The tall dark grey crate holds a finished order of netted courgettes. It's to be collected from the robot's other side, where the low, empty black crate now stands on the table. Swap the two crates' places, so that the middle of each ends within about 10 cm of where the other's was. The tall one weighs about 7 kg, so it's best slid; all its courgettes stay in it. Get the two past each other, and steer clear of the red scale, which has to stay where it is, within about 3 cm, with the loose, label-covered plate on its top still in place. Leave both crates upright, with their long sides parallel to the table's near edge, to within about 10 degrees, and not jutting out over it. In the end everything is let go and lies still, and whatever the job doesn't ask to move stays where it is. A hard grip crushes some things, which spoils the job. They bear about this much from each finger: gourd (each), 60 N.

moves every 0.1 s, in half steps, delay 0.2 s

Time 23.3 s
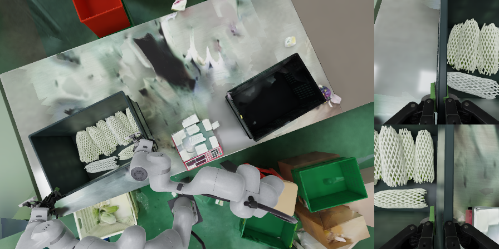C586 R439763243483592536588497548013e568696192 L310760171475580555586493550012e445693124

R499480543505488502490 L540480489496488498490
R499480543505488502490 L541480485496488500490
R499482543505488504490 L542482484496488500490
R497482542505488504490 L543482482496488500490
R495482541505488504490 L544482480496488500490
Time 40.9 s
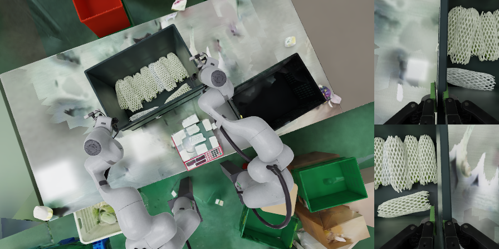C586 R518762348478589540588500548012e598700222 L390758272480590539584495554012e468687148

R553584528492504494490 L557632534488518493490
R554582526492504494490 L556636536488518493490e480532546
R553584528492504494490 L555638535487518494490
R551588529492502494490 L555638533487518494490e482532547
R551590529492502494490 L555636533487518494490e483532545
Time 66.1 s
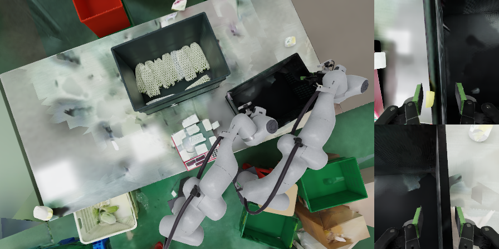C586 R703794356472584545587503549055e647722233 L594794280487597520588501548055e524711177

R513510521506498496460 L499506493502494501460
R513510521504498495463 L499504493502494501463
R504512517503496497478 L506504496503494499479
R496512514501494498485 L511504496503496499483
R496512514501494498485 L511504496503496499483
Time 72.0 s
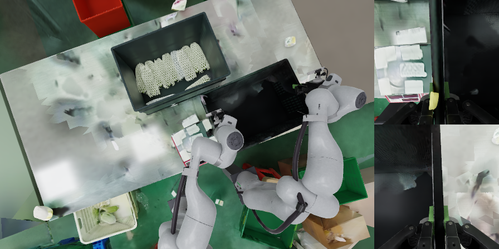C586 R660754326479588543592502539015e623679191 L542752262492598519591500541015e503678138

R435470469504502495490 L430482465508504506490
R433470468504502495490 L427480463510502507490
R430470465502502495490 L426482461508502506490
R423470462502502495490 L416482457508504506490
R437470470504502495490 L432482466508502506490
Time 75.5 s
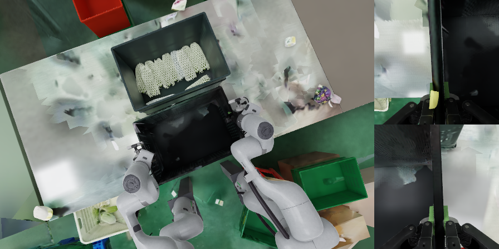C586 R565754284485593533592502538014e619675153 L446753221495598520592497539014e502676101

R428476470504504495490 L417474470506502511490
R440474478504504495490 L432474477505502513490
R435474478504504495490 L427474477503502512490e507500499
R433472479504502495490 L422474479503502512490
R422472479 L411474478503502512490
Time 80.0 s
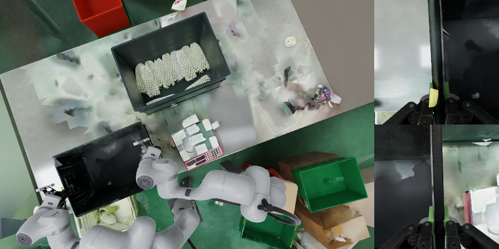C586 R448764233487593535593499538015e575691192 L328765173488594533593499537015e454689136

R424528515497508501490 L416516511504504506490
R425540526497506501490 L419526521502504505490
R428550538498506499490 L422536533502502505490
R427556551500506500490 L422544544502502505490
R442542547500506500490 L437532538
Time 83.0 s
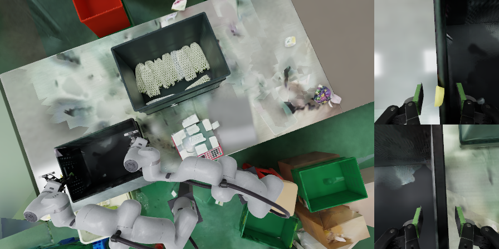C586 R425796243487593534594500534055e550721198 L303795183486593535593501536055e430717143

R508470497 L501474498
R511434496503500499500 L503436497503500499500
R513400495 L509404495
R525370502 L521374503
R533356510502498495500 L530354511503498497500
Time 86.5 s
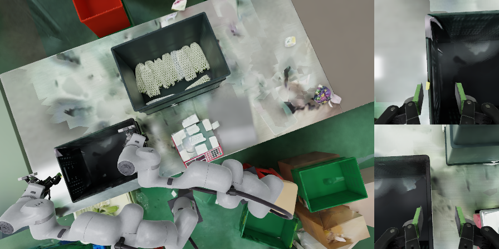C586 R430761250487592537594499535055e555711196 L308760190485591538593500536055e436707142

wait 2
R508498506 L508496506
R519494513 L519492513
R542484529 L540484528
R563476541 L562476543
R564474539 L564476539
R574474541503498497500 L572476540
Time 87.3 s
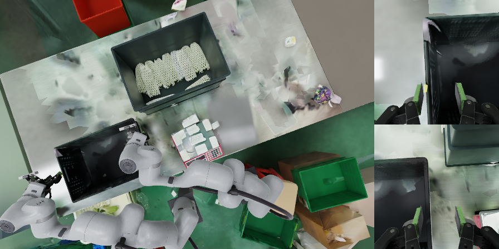C586 R432760253486592537594501534055e557709197 L310759193485591539594501535055e438705142

R576476540503494497500 L573478538501494498500
R580478542503494497500 L574478541501492498500
R567482532502492496500 L561484531499492497500
R568482534502492496500 L561484531499492497500
R567482536502492496500 L559484535499492497500
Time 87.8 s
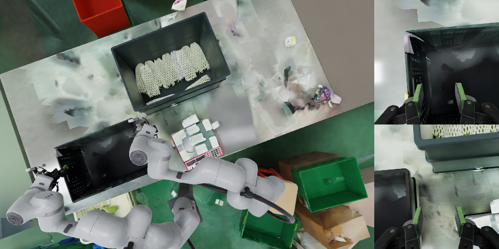C586 R445756263486591538595501532055e567700199 L322755204485590540595502533055e448697144

R570482544503492499500 L563482541499490497500
R558484537503492499500 L551484533499490497500
R561482540503494499500 L552484536499490497500
R565482542502494496500 L552482536500492500500
R569480546502492496500 L556482542500492500500
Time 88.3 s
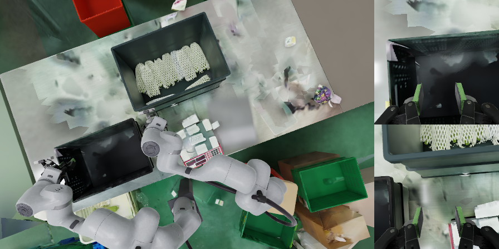C586 R457754273486591539595501533055e576693199 L334752213485590540594501533055e456691144

R556482538503492499500 L546484534500492500500
R558482543503492499500 L549484537499490497500
R559482544503492499500 L550484540499490497500
R567482551503492497500 L553482547500490500500
R554482541503492497500 L541484540500490500500
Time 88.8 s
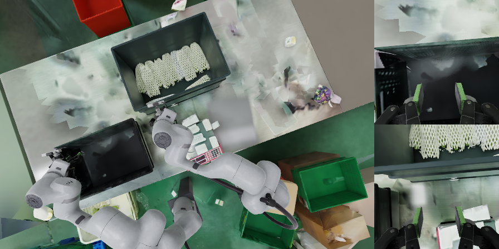C586 R468752282486591539595501533055e583689198 L344751222485590540594501533055e462688144

R555482544503494499500 L545484542500492500500
R555484544503492499500 L547484542501492498500
R563482552503492499500 L551482549501492498500
R551484542503492499500 L541482540501490498500
R552484545503492499500 L542482543500490500500
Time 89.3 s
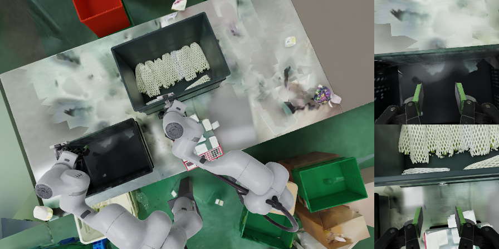C586 R480750292486591540594501533055e588687198 L354750232485590540594501533055e467685144

R554484546503492499500 L543484545500490500500
R560482553503492499500 L549484552500490500500
R549482543503492497500 L538486543501492498500
R551482544503492497500 L540484544503492499500
R550484546503492499500 L539484546502490501500
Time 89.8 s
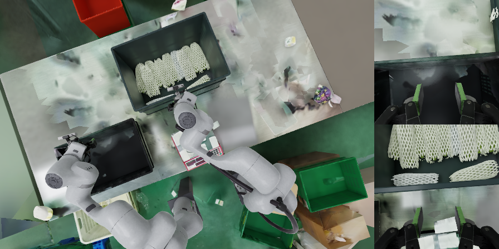C586 R492749302485590540594501533055e592685198 L364748243485591540594501533055e471684145

R557484554503492499500 L544484550500490500500
R548486545503492499500 L536484542500490500500
R550484546503492499500 L539484546501490498500
R549484548503492499500 L538484547503490499500
R555484553504492500500 L542484553502490501500
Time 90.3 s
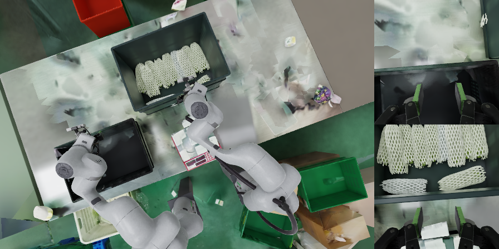C586 R504748312485590541595501533055e596685199 L374747253485590540594501533055e473684146

R544484543503492499500 L533486543500490500500
R547486547503492499500 L536486547500490500500
R548486550503490499500 L536486548500490500500
R551484557503490499500 L539484556502490501500
R540484548503490499500 L528484550502490501500
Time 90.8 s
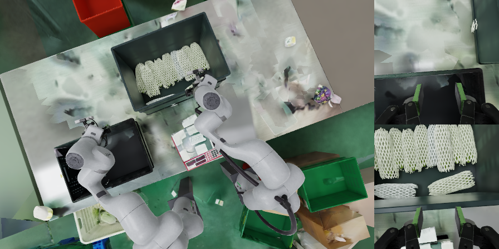C586 R515748322485590541595501533055e598685201 L384747262485590540594501534055e476684148

R540484553503492499500 L529484554502490501500
R540484557503492499500 L528484556500490500500
R545484568503490499500 L533484565500490500500
R533486560503490499500 L521486557500490500500
R532488566502490501500 L522488564500490500500
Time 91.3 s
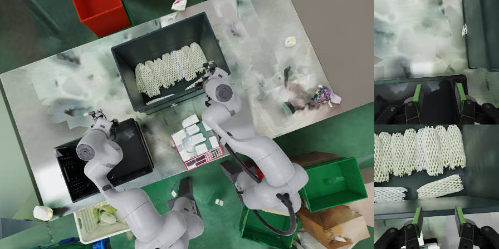C586 R527747330485590542594500533055e601685202 L395746271485590541594501534055e478684150

R532492571502490501500 L520490570499490502500
R539494580502490501500 L525492578499488502500
R528494571502490501500 L515492570499490502500
R531494575502490501500 L518494573499490502500
R532494575502490501500 L520494574499490502500
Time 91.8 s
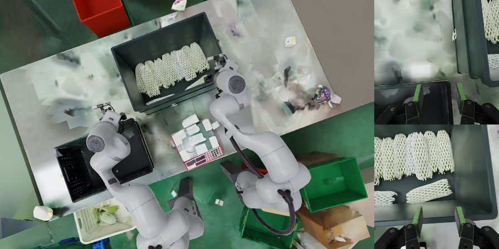C586 R539746340485589543594500533055e604686205 L405745280485590542594500534055e480685152

R537494580502490501500 L523492578499488502500
R529494569502490501500 L518492569499488502500
R524496565500490500500 L515494566497490501500
R516496557500490500500 L508494556498490499500
R512496551498490499500 L504494550498490499500
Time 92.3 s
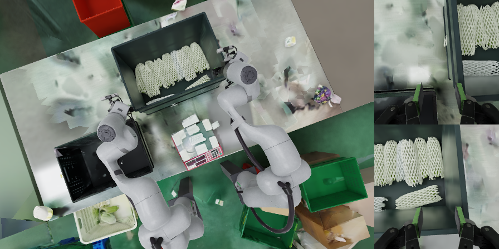C586 R550745350484588544594500533055e606689210 L414744290484589542594500534055e482687157

R509496543498492499500 L500494546497490501500
R505496539498492499500 L498496540497490501500
R501498533498492499500 L495496537497490501500
R495498526498490499500 L489498530497490501500
R493498525498490499500 L488498527496490500500
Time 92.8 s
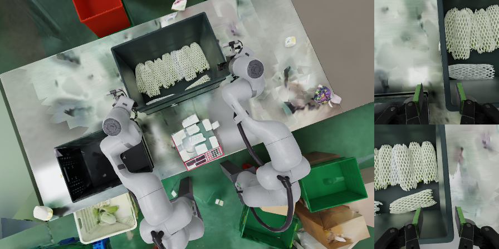C586 R556745356484588545594500533055e607691214 L419744296484589543594500534055e482689161

R496498524498490499500 L489496526496488498500
R498498525497490497500 L492496529498488499500
R499500528497490497500 L493496530497490501500
R496500524498490499500 L491498526497490501500
R490500522498492499500 L488498523497490501500
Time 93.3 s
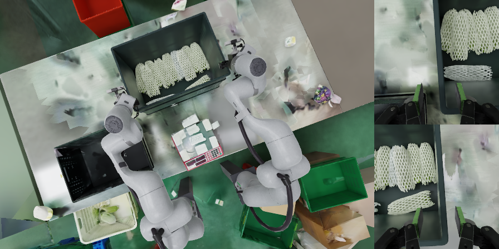C586 R558745358484588545594500534055e607692216 L421744298485589542594500534055e483690162

R487500519498492499500 L482498521497490501500
R485500515498492499500 L479498517497490501500
R485498515498492499500 L479498517498490499500
R485500515498492499500 L480498515498490499500
R484496517498492499500 L479494517499492502500
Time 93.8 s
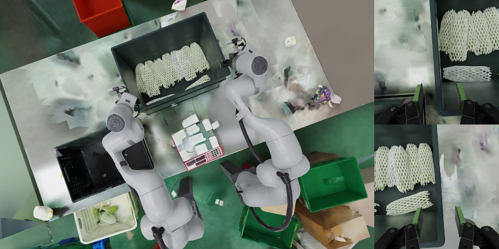C586 R559745359484588545594500534055e607693217 L422744299484589542594500534055e483691163

R484488517502494501500 L481484518501494503500
R487480514 L486474518
R494476508 L493468512
R499480502 L498472505
R503488497 L502482501
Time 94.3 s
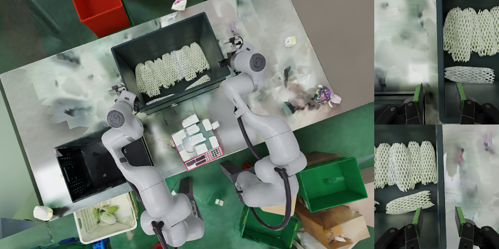C586 R557747361483589543593500537055e606696220 L420747301483590539592501539055e482694166

R502496495 L503494497
R502502495 L504502495
R502502495 L504504495
R502502495 L504504495
R502502495 L504504495
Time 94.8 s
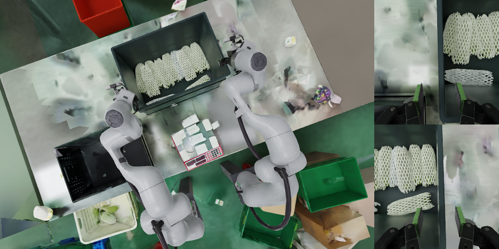C586 R557744362482588544593500537055e606696220 L419743302482590541592501539055e482694167

R502502495 L504504495
R502502495 L504504495
R502502495 L504504495
R502500495 L504502495
R502498495 L503500497
R504496495 L503498497
R503496497 L503496499
R503496499 L503496499
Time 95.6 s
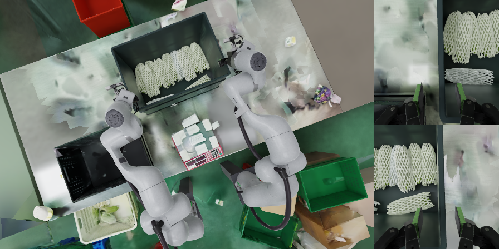C586 R557745361482588543593500537055e606696220 L419744302482590540592501539055e482694167

L503496499
L503496499
L503498499
hold
hold
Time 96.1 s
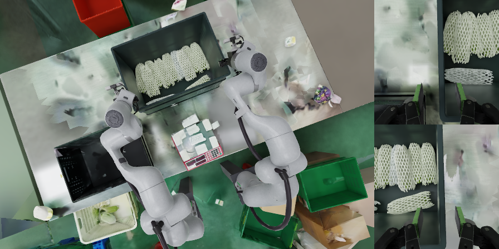C586 R557745361483588543593500537055e606695219 L419744301482590540592501539055e482694167

hold
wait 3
R499510502 L499508502
R497520501 L499518502
R496546505498500499500 L498544505502502496500
R495570507 L497568507502504495500
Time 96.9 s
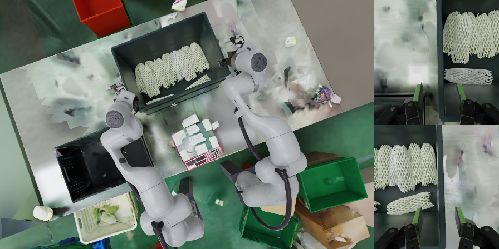C586 R557745361482588544593500537055e606695219 L420744301482590541592501539055e482694166

R496584509497502497500 L497584512502504495500
R494586513 L496584514503504493500
R494572515 L495570515504504491500
R493554516 L493554516503504493500
R494540515 L490542518505504493500
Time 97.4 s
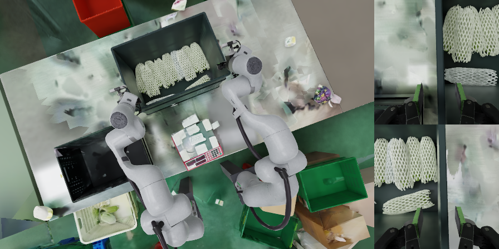C586 R556757361483589542593500538055e606696220 L420755301483590541592500538055e482694167

R494530513 L490532518505504493500
R496524514 L492528518504504495500
R497518512502502496460 L491520516504502495460
R496512514502502496460 L493514516504502495460
R496510514501502498460 L493510516504502495460
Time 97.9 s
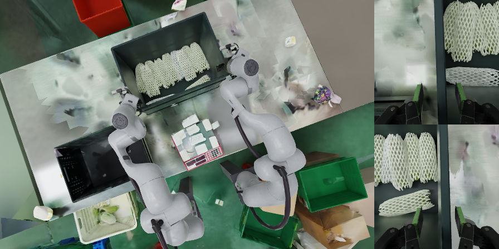C586 R556763361482589542593501538054e606697221 L420762301485590541593498538054e482695167

R494508513501502498463 L493510516504502495463
R496508514501502498479 L491508516504502495480
R498508514502502496486 L491510516504502495486
R500508515502502496489 L491510516502502496488
R500508515502502496489 L491508516502502496488
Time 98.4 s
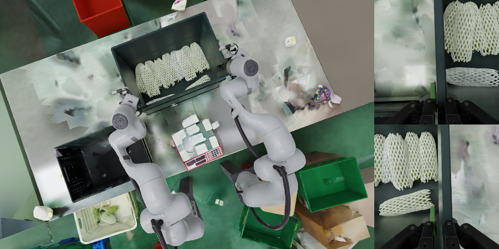C586 R556763361482589541593501538012e606697221 L420762301485590542593498537012e482695167

R498508514502502496489 L491508516502502496488
R498508514 L491508516
R500508515 L491508516
R498508514 L491508516
R498508514 L491508516
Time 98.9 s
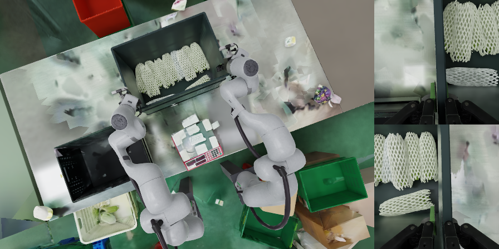C586 R556763361482589541593501538012e606697221 L420762301487590542593497537012e481695167

R498500514 L491498516
R498492514 L491488516
R500482515 L491478516
R498474514 L491470516
R498474514 L491470516
R498474514 L491470516
R500474515 L491470516
R498474514 L491470516
R498474514 L491470516
R498474514 L491470516
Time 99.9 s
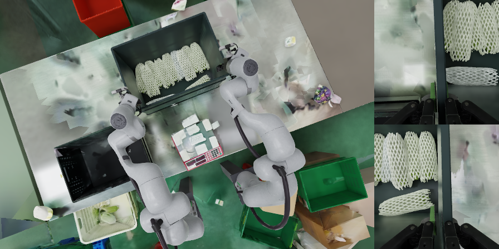C586 R556763361483590541593500538012e606697221 L420762301487590541593496537012e481695168

R498474514506502501490 L491470516507500503490
R498474514506502501490 L491470516507500503490
R500474515508502501490 L491470516509500504490
R504474517508502501490 L496470518509500504490
R510478517508502501490 L500474520507500503490
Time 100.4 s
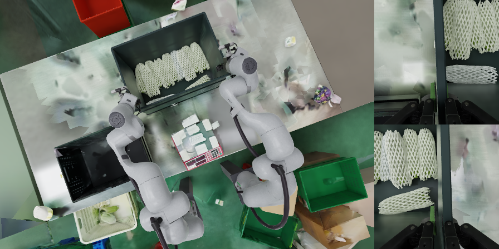C586 R556763361484591539593500537012e605698222 L420762302489591540593495537012e480696169

R514484517506502501490 L506478522507500505490
R520488520506502501490 L511482525507502503490
R524490519506502501490 L515486526507502503490
R530494522506502501490 L518488528507502503490
R534496522 L523490532507502503490
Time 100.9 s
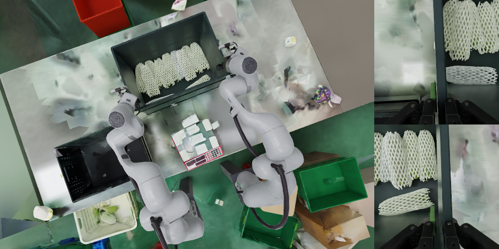C586 R556763361484590540593500537012e605699222 L420762302489591540593495536012e480696169

R539498521 L527492534507502503490
R541498522 L529494534507502505490
R543498521 L530494535507502505490
R550500520504502500490 L538498538507502505490
R559502519 L545496537507502503490
